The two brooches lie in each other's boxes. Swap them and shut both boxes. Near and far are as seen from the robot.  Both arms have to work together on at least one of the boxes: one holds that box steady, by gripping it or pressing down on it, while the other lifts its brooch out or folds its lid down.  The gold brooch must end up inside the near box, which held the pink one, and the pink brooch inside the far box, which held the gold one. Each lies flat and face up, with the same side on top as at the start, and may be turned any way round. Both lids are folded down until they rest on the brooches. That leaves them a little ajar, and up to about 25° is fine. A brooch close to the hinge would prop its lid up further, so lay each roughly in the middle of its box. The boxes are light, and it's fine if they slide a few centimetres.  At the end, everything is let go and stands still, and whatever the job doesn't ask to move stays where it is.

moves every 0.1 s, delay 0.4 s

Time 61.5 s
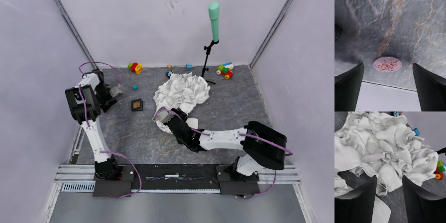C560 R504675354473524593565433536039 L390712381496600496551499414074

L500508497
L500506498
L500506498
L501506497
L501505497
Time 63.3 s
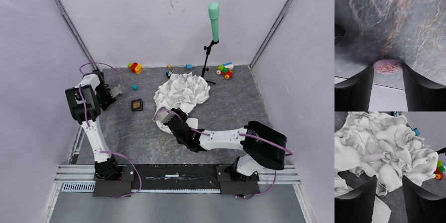C560 R504675354473524593565433536039 L390713381494600497551500414043

L519479530497530500490
L521486530495532499490
L520485528495533500490
L518481529499532501490
L517481525501531501490
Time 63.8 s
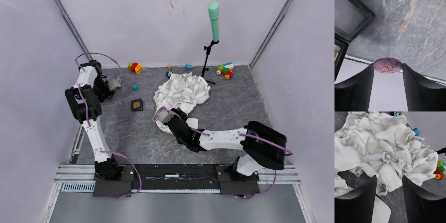C560 R504675354473524593565433536039 L390700390493600501539504408043

L515484516501525501490
L510493514500522501490
L507502511498519500490
L505507511498518500490
L505507509498516500490
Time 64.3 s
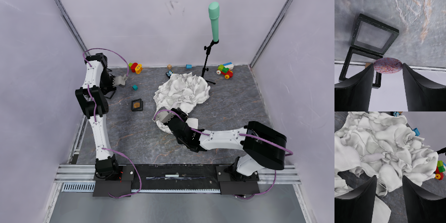C560 R504675354473524593565433536039 L395697402493600503506504400043

L504504506498513500490
L503501505499511499490
L503501505499509499490
L502502503499508499490
L502501503499507499490
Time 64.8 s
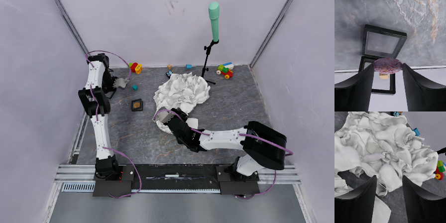C560 R504675354473524593565433536039 L395700405494600502488501401043

L502498503499506499490
L503497503500505499490
L503496502500504499490
L504494499500503499490
L504494499
